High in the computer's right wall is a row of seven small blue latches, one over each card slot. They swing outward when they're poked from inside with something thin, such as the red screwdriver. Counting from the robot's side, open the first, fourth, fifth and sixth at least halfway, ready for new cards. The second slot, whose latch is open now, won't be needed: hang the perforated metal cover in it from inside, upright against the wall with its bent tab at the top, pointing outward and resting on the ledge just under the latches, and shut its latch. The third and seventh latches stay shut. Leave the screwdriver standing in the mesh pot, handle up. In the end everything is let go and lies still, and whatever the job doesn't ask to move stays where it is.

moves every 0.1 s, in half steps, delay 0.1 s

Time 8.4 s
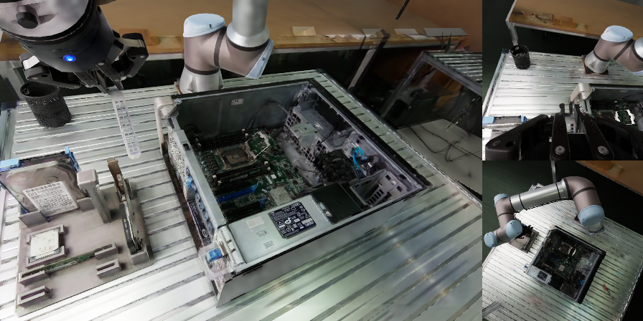C547 R462553332496577563593480531017

R547490473552568490490
R547488473552568490490
R549486472555568490490
R548486470553568488490
R548486468553568488490
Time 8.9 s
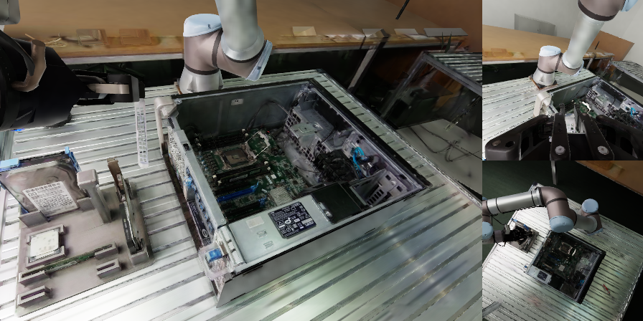C547 R473550326541544580591472469017

R546488469553570488490
R546488469555570490490
R550490474550564491490
R552492477547558490490
R564496496534542493490
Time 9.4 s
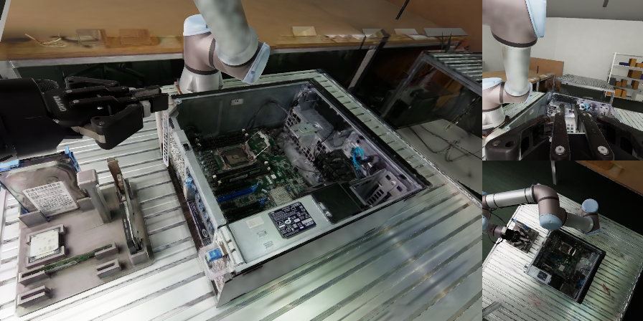C547 R484547319581510558558490419017

R571500510524532495490
R571522523509514499490
R565542525504506499490
R543574518
R525592511
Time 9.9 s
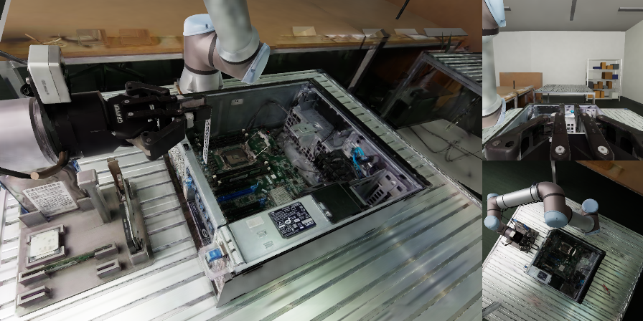C547 R499552322590500543543500410017

R503602500
R496600498
R487582492
R483566493
R483546493
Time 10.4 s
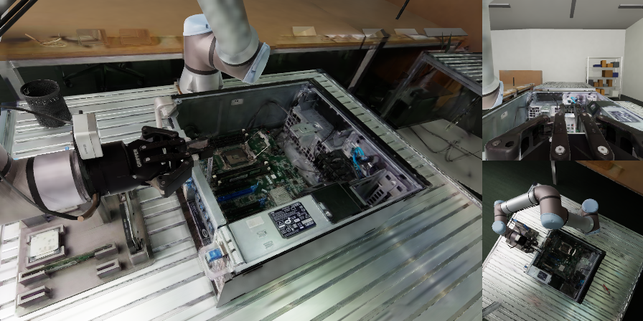C547 R499572322590500543543500410017

R485536493
R492522496
R496514498
R499506498
R500504500
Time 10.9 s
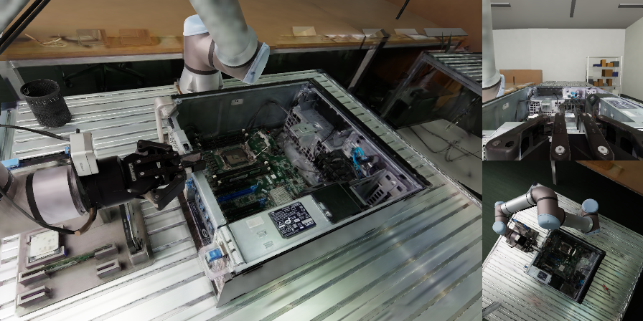C547 R497578321590500543543500410017

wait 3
R500504500
R500506500
R500506500
R500504500
R500504500
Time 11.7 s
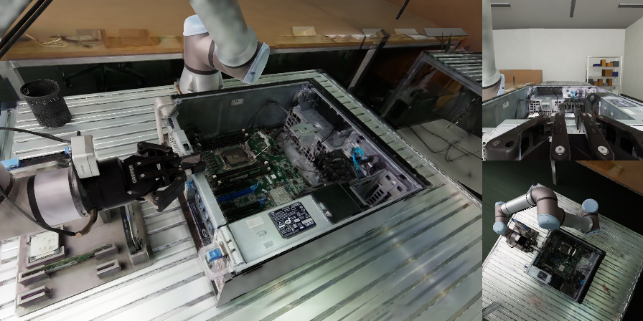C547 R497579321590500543543500410017

R500506500
R500506500
R500506500
R500504500
R500500500
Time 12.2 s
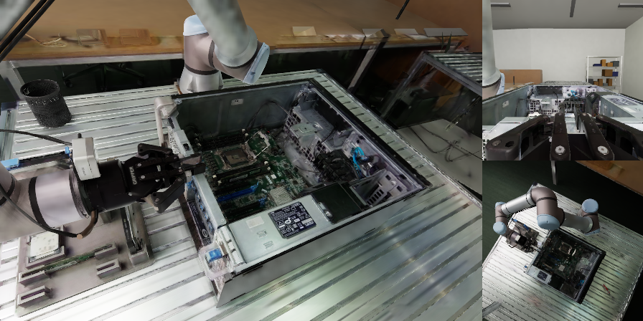C547 R497580321590500543543500410017

hold
R500498500
R499496498
hold
R499496498500500500520
R500498500500500500520
R500498500500500500520
R500500500500500500512
hold
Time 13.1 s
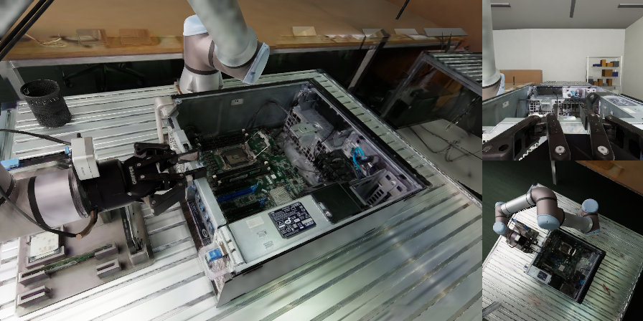C547 R497580321590500543543500410037

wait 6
R497480500
R493460497
R495464496
R497484500
hold
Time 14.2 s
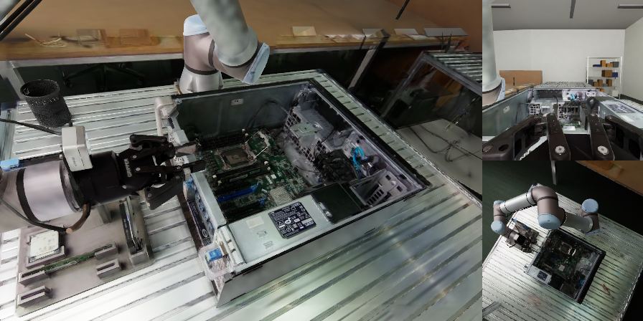C547 R496575321590500543543500410037

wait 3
R500500500496500508500
R502500499493500515500
R503500500485500533500
R506500501477500546500
R507500503468500565500
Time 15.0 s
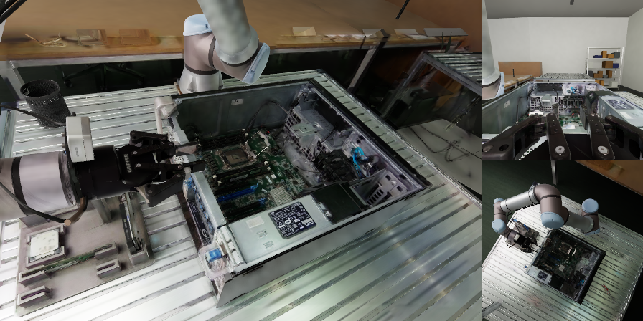C547 R496575321589514542543500410037

R507500503466500572500
R507500503465500577500
R506500501465500577500
R506500501465500577500
R504500502464500576500
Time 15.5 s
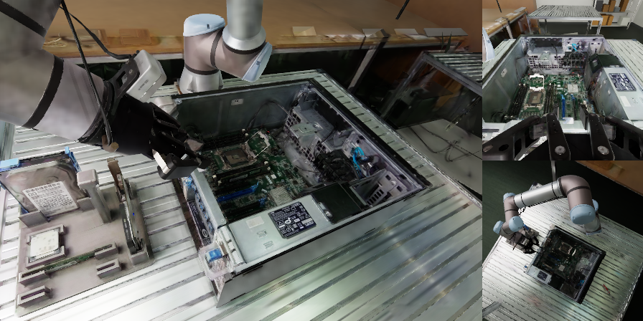C547 R497575321564571530543500410037

R504500502464500576500
R506500501462500577500
R510504503465500577500
R511508505465500577500
R515514507465500577500
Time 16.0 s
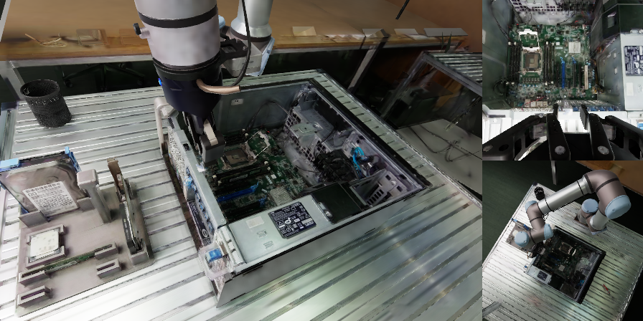C547 R498576321510599505543500410037

R517516507462500577500
R519522509462500577500
R519526509464500576500
R516532508469500570500
R516536508471500563500
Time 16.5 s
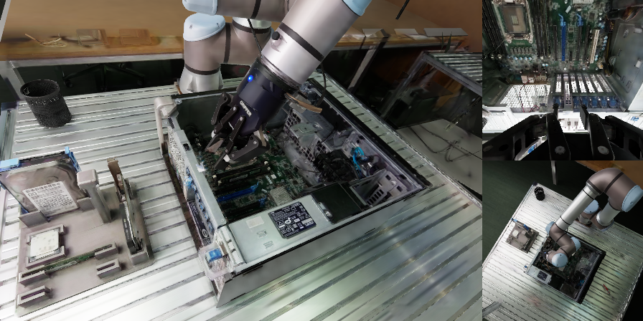C547 R502580323452584477542500409037

R512532506480498544500
R508524504487498529500
R503512500495500514500
R503506500497500507500
hold
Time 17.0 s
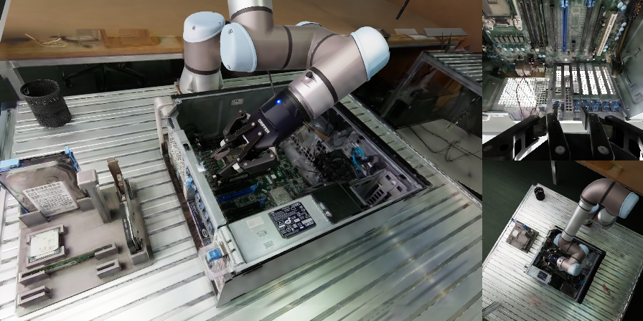C547 R504585324430564467543500410037

hold
hold
hold
R496508498
R492512496
R484520492
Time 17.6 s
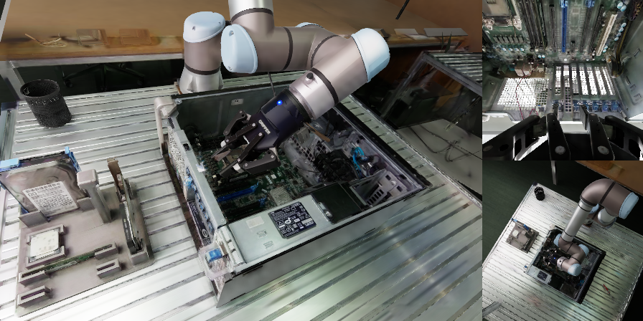C547 R504586324430564467543500410037

R480524490
R476524488
R479518488
R484510492
R490506497
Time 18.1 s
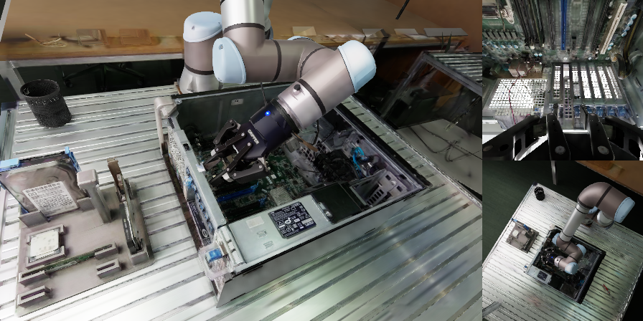C547 R499590321430564467543500410037

R496502501
R497502500
R500502500500500500463
R500502500500500500463
R500502500500500500463
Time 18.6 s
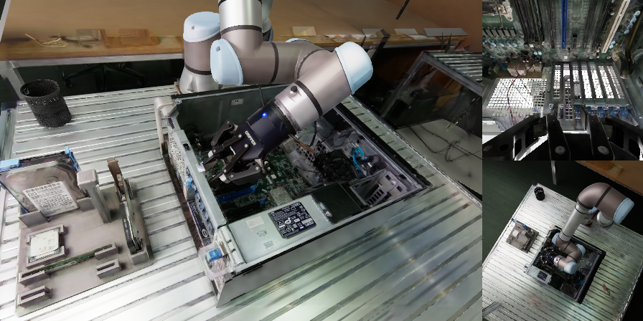C547 R498590321430564467543500410028

R500500500500500500480
R500500500500500500485
R500500500500500500485
R500500500500500500485
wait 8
R503498500
R504498502
R511496505
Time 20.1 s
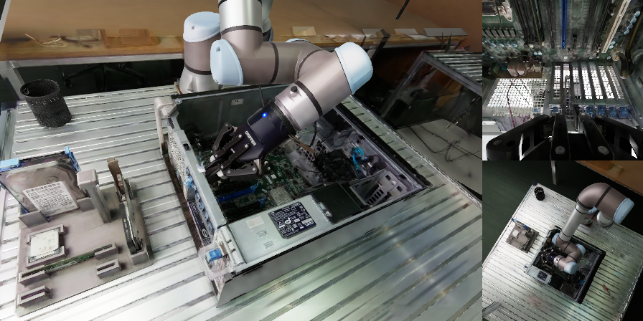C547 R499590321430564467543500410015

R516494505
R520502508500500497490
R517510507
R512528506503500493490
R506538505504500492490
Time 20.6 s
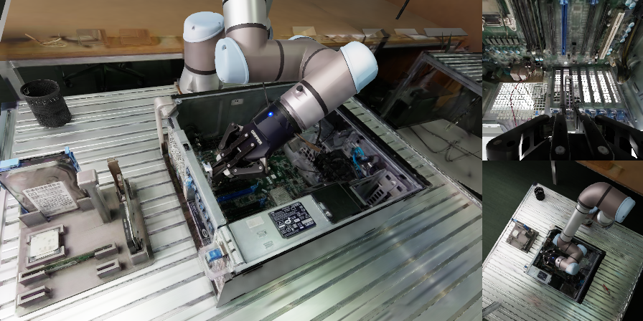C547 R502591323431565467543500410015

R500542503506500491490
R496538498503500493490
R495526496
R496516498
R497506500
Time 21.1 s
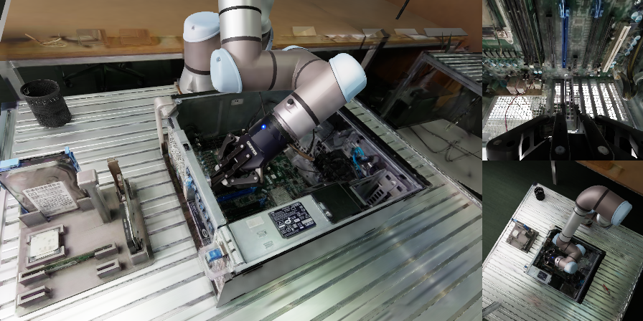C547 R502599323434569469543500410015

hold
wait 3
R497500500
R494500499
R490500497
R488500497
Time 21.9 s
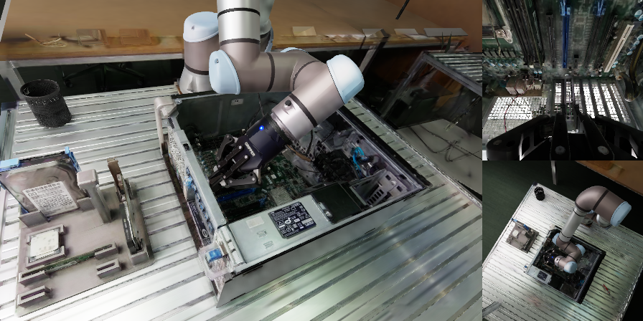C547 R501599323434569469543500410015

R488502497
R489504498
R493504497
R496504498
hold
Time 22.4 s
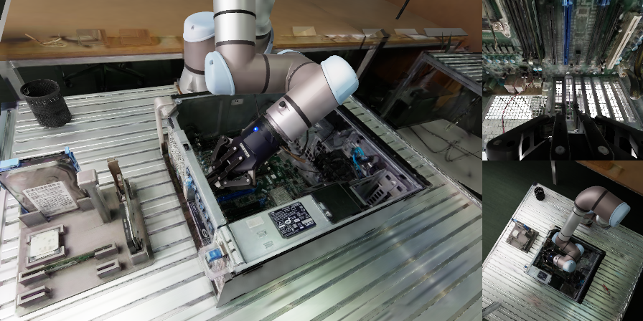C547 R498600322434569469543500410015

hold
R500500500500500500520
R500500500502500499520
R500500500500500500520
R500500500500500500512
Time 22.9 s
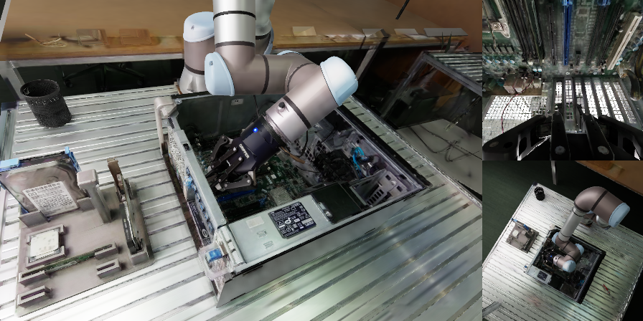C547 R498600322435569469543500410029

hold
hold
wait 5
R504496502
R507494503500500503500
R515484504497500507500
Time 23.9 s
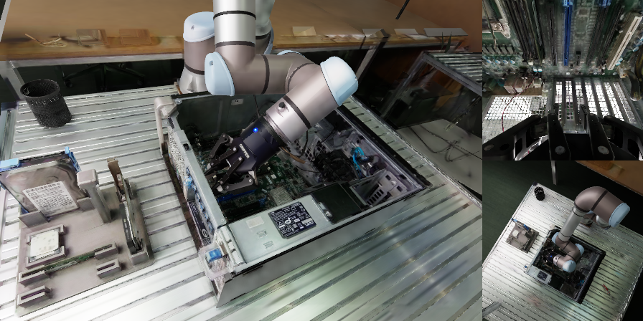C547 R499600322434569469543500410034

R520478503495500511500
R518480504494500509500
R511486502495500506500
R504492499
hold
